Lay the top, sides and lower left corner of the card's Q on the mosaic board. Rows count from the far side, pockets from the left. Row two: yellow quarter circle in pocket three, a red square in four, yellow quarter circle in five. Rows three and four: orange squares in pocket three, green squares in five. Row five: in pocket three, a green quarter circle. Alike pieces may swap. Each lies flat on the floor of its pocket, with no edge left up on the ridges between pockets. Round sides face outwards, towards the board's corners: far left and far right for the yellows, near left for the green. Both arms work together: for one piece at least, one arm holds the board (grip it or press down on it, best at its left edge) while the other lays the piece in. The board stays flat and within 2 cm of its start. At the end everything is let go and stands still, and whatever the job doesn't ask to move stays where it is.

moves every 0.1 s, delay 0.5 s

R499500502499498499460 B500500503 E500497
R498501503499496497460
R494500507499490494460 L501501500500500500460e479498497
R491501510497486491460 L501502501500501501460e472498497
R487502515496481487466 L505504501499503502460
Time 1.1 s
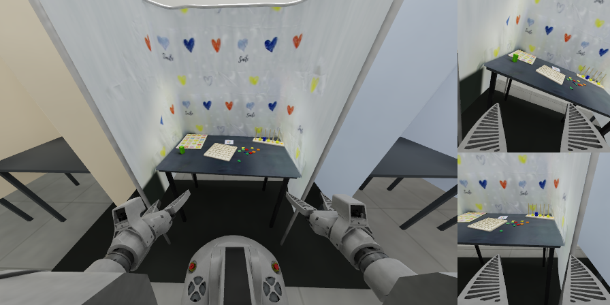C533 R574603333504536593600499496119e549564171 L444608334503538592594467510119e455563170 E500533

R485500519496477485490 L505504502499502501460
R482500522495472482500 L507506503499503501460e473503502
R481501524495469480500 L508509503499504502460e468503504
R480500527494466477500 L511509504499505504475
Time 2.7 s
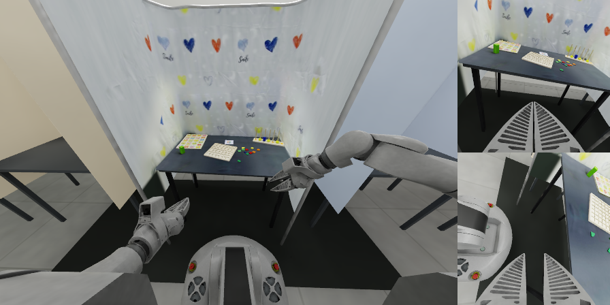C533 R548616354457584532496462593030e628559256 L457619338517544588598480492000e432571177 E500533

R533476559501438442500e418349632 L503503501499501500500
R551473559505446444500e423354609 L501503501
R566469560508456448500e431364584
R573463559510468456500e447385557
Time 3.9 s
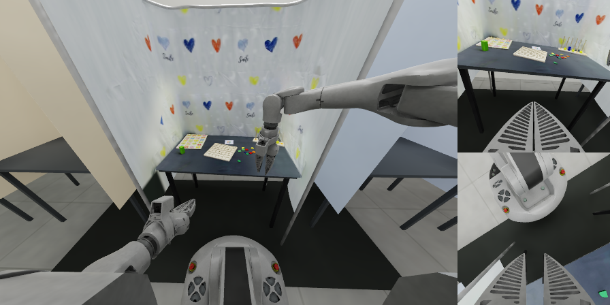C533 R543613373500600501416500555030e599520312 L461623340520547586598484486000e426574182 E500533

R497493505e490463500
R498495504e487462499
R497495504e484460499
R497493505e480457498
R502494506e479458497
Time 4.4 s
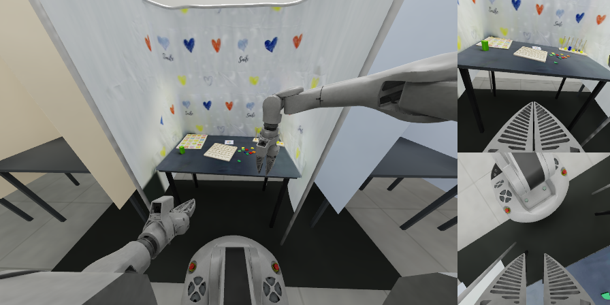C533 R543614372501600499416501555030e598515312 L461623340520547586598484486000e426574182 E500533

R504494507
R505495506
R505499503
R503500502
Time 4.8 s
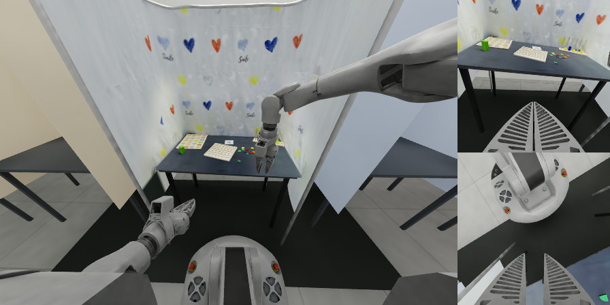C533 R542615372501600499416501553030e594505312 L461623340520547586598484486000e426574182 E500533

R504500501
R504500500
R502501500
hold
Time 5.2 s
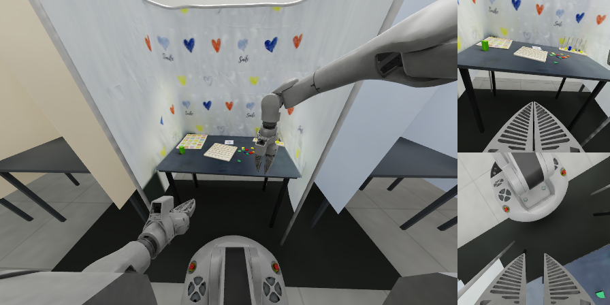C533 R542613373501600501416500554030e590499312 L461623340520547586598484486000e426574182 E500533

hold
hold
hold
B505501500
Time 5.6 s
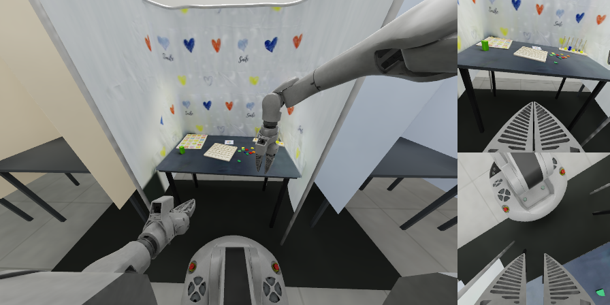C533 R542613373501600501416500554030e589497312 L461623340520547586598484486000e426574182 E500533

B510502500
B515503500
B519504500
B521505500
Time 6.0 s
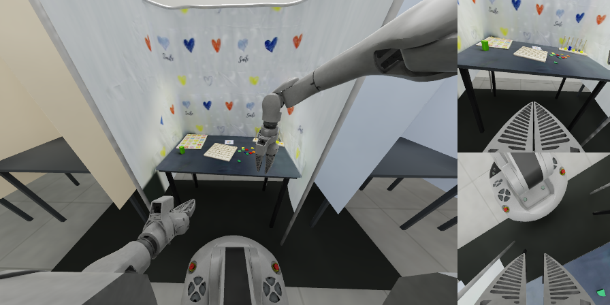C533 R543613373501600501416500554030e589497312 L461623340520547586598484486000e426574183 E500533

B522506500
B522506500
B522506500
B522506500
B521506500
B521506500
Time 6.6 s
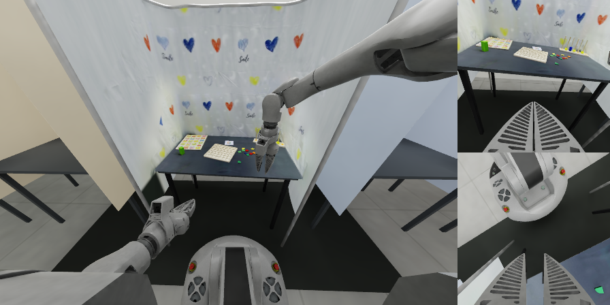C532 R546610379501600501415500553030e594493319 L465619344519547586598484488000e433571186 E500533

B521506500
B522506500
B522507500
B522507500
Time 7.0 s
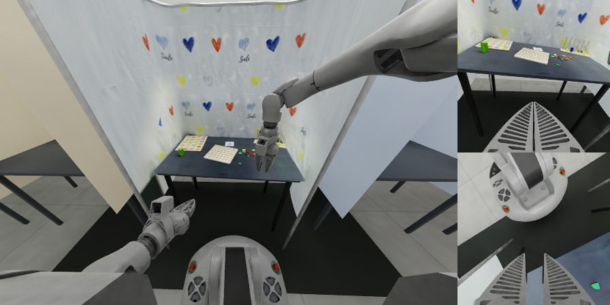C533 R544610376501600501416500555030e590494314 L462620343521547586598484485000e426571185 E500533

B522507500
B522506500
B522506500
B522506500
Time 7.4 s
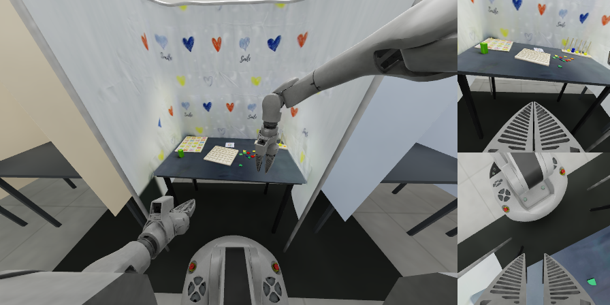C532 R542612377501600501416500554030e589495316 L460622343520547586598484486000e426573185 E500533

B522506500
B522506500
B522506500
B521507500
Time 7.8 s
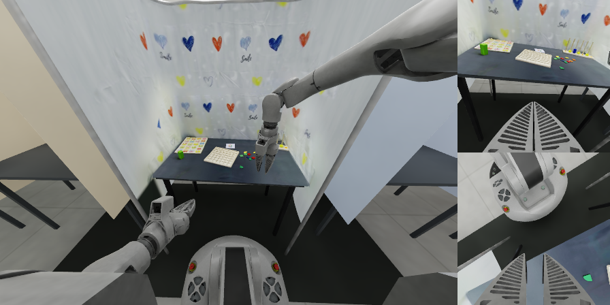C532 R544617377501600501416500554030e591500316 L462627343520547586598484486000e428578186 E500533

B521507500
B521507500
B522506500
B522506500
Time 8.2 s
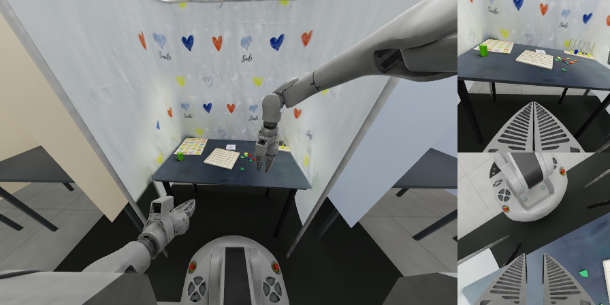C533 R542612376501600501416500554030e589495315 L460621342520547586598484487000e426573184 E500533

B522506500
B522506500
B522506500
B522506500
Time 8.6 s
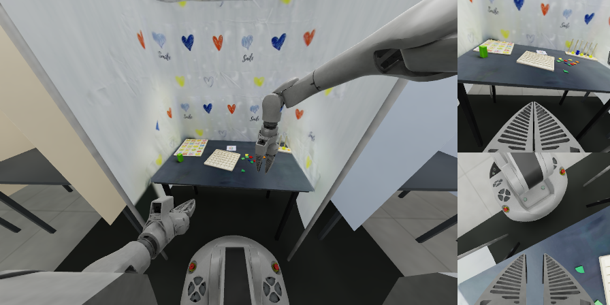C533 R543619375501600501416500554030e590502314 L461628341520547586598484486000e427580183 E500533

B522506500
B522507500
B522507500
B522507500
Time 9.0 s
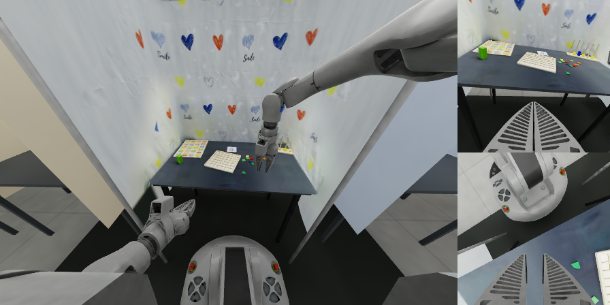C533 R542614379501600501416500554030e589497318 L460623345520547586598484486000e426575187 E500533

B521506500
B521506500
B521506500
B522506500
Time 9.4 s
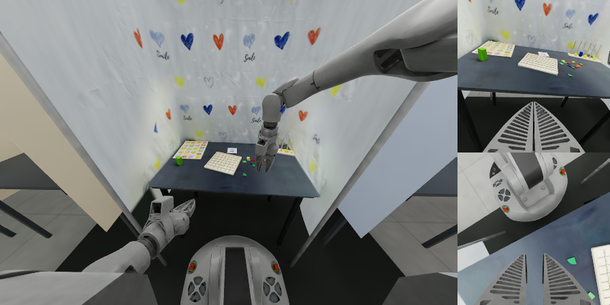C533 R542614377501600501416500554030e589498316 L461624343520547586598484486000e427575185 E500533

B522506500
B522507500
B522507500
B522507500
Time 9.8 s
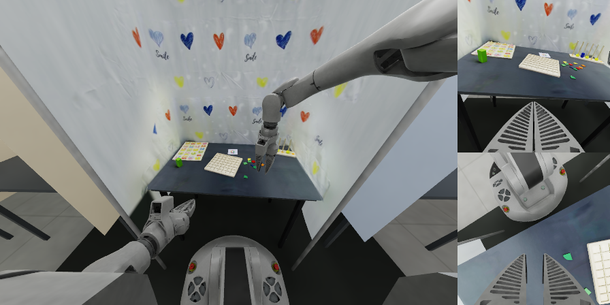C533 R543613376501600501416500554030e590497315 L461623342520547586598484486000e427575184 E500533

B522506500
B522506500
B522506500
B521506500
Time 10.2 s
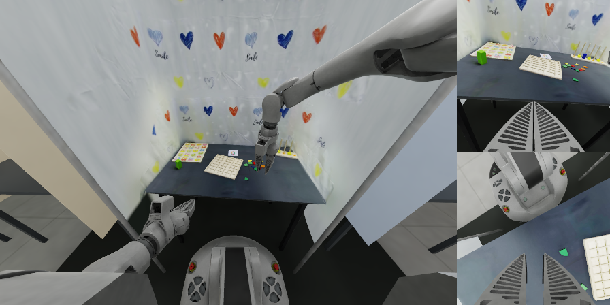C533 R545610377501600501416500554030e592494316 L463620343520547586598484486000e430571185 E500533

B521506500
B521506500
B522506500
B522507500
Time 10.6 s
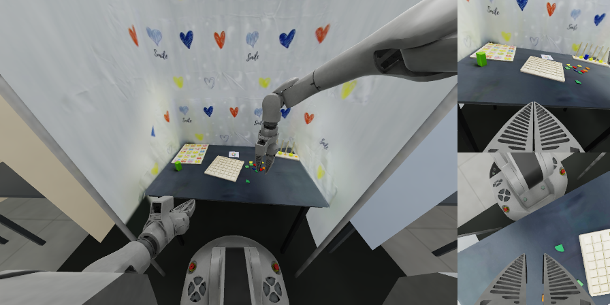C532 R541612379501600501415500553030e588496318 L459622344519547586598484487000e426573186 E500533

B522507500
B522507500
B522506500
B522506500
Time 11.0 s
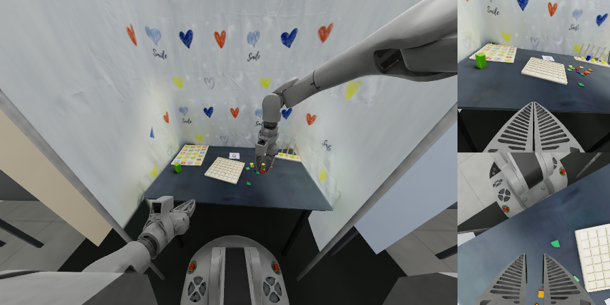C532 R540617381501600501416500554030e587500320 L458627347520547586598484486000e424578190 E500533

B522506500
B522506500
B522506500
B522506500
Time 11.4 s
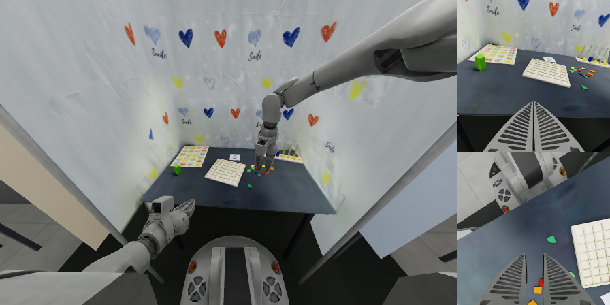C533 R540612377501600501416500554030e587495316 L459622343520547586598484486000e425573185 E500533

B522507500
B521507500
B521507500
B521506500
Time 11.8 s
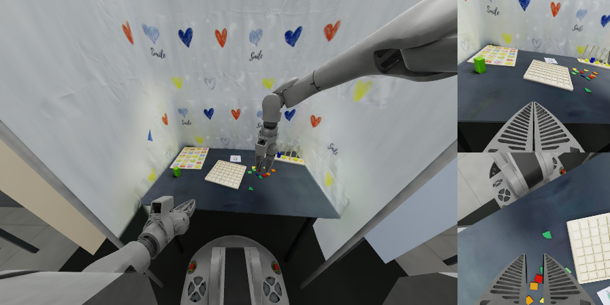C533 R543610374501600501416500553030e590494313 L462620340519547586598484487000e428571182 E500533

B522506500
B522506500
B522506500
B522506500
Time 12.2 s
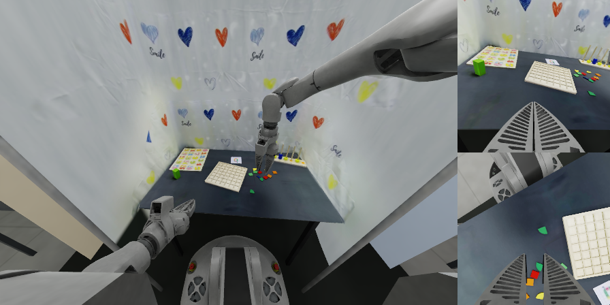C533 R544613376501600501416500554030e591497315 L462623343520547586598484486000e428574185 E500533

B522506500
B522507500
B522507500
B522507500
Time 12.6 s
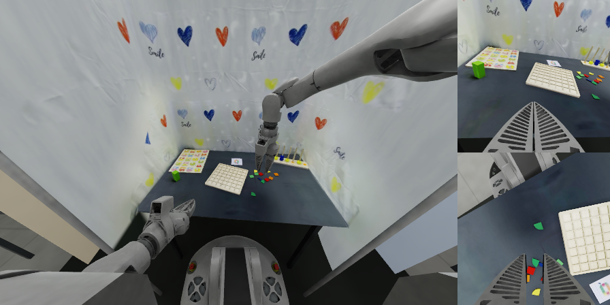C533 R543610378501600501416500554030e590494317 L461620344520547586598484486000e427572187 E500533

B522506500
B522506500
B522506500
B521506500
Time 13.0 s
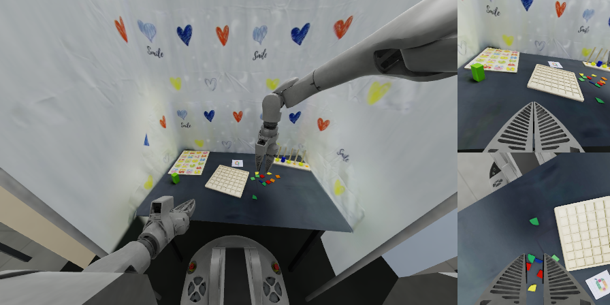C533 R544613377501600501416500554030e591496316 L462622343520547586598484486000e427574186 E500533

B521506500
B521507500
B522507500
B522507500
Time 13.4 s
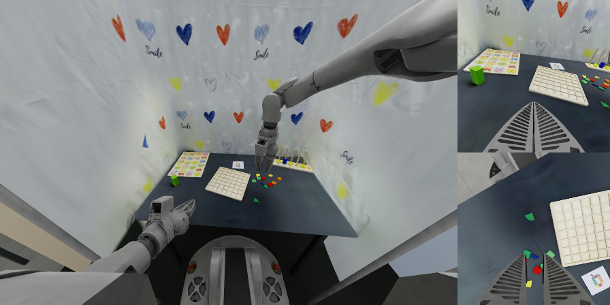C532 R544610373501600501416500555030e590493311 L461620340521547586598484485000e426571182 E500533

B522506500
B522506500
B522506500
B522506500
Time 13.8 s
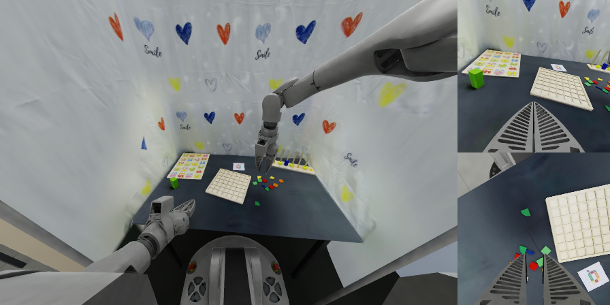C532 R543611379501600501416500554030e589494318 L461620345520547586598484486000e426572188 E500533

B522506500
B522506500
B522506500
B522507500
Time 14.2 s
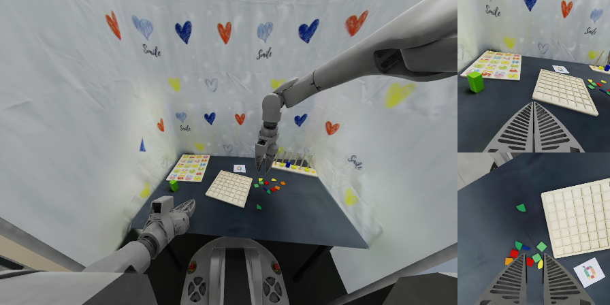C533 R543614378501600501416500554030e590497317 L461624344519547586598484487000e428575186 E500533

B522507500
B521507500
B521506500
B521506500
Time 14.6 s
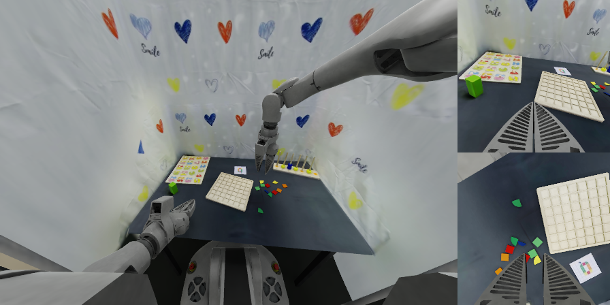C533 R543614373501600501416500555030e589497311 L461624339520547586598484486000e426575182 E500533

B522506500
B522506500
B522506500
B522506500
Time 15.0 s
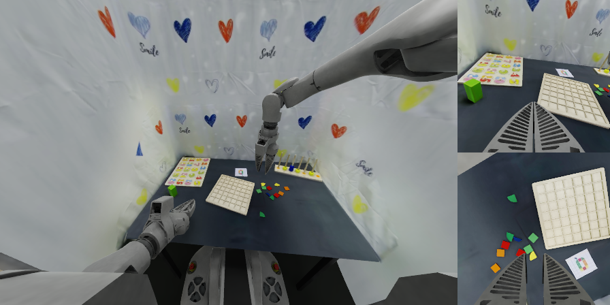C533 R543617376501600501416500554030e590500315 L461626342520547586598484486000e427578184 E500533

B522507500
B517506500
B512505500
B507504500
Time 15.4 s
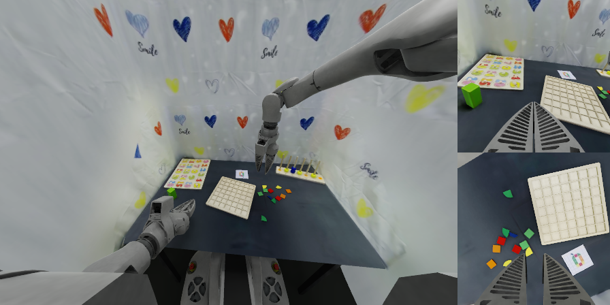C533 R540611377501600501416500554030e588495315 L459621342519547586598484487000e425572184 E500533

B504503500
hold
hold
hold
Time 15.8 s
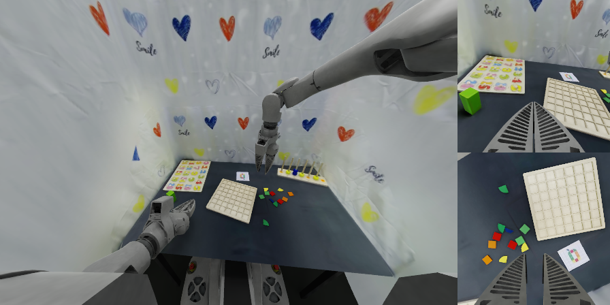C533 R541610379501600501416500554030e588493317 L459620344519547586598484487000e426571186 E500533

R506508498500504501500 L503502501500502501500
R511516495500508501500 L505505503499503502500
R522532490500516501500 L511512507498507505500
R529543487500521501500 L515517511498510507500
R533549484500523500500 L519519514498512508500
R532553482499523500500 L521520515498513508500
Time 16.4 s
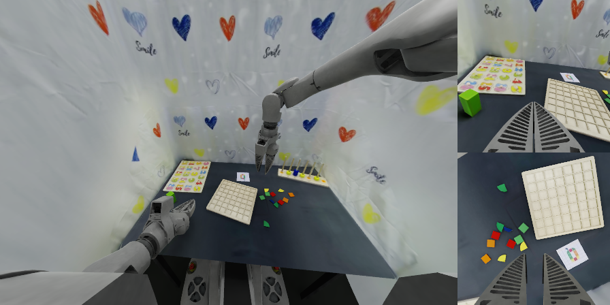C533 R543613375500600501416500555030e591496314 L461622341520547586598484486000e426574185 E500533

R525542485499518500500 L519519515498512508500
R518531488499512500500 L517518514498511507500
R508516493499506500500 L512512511499508505500
R504507496 L506507508499506504500
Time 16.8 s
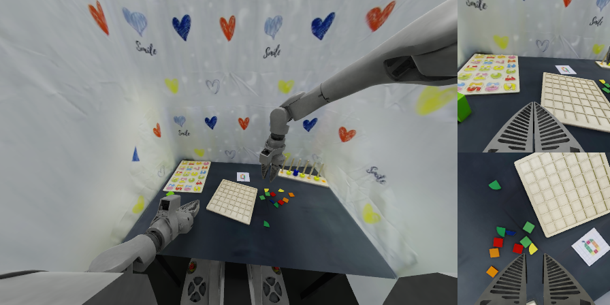C533 R553628372499600502434498575030e596498312 L467629345526552582596491475000e420579193 E500533

R501503498 L503503504499503503500
R501502498 L502501502
R500502498
R500502498
